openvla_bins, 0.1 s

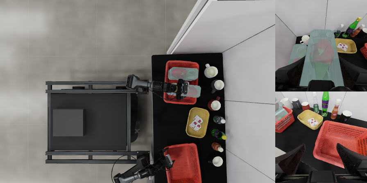R 246 478 1796, 68 -31 66, 42 91 -1, 98. L 337 -9 1685, 70 9 71, -11 99 -1, 84. Camera 2011, -2 -1 -100

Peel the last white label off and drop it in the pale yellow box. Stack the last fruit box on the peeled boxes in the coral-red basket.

128 128 128 128 128 128 255 128 128 130 129 128 128 189
